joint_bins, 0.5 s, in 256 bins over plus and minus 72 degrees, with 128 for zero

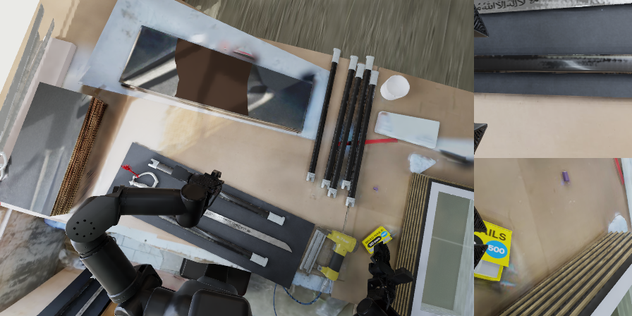R joints 24 -37 -49 -103 -39 51 14, 366 -679 73, 73 -25 -64, -33 -94 -1, 12. L joints 52 142 60 -123 -116 -60 40, 385 145 181, 0 -6 -100, 100 -10 0, 80. Camera 417 52 1190, 11 4 -99, 31 -95 0

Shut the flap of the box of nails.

154 152 106 97 126 130 136 198 128 128 128 128 128 128 128 198
